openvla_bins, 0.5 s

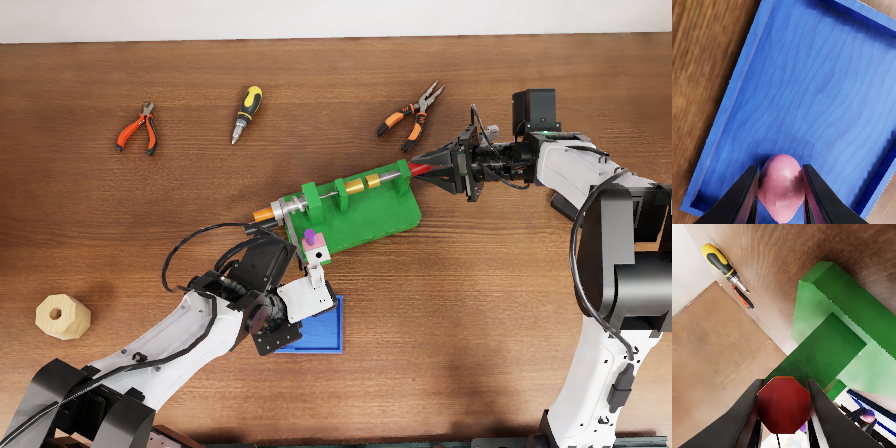R 136 -91 892, -88 1 47, 23 88 41, 22. L -77 148 867, 24 25 94, 42 85 -33, 22. Camera 883, -1 -36 -93

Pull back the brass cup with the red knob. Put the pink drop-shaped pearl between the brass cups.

130 126 128 129 126 128 23 129 122 118 131 128 129 26
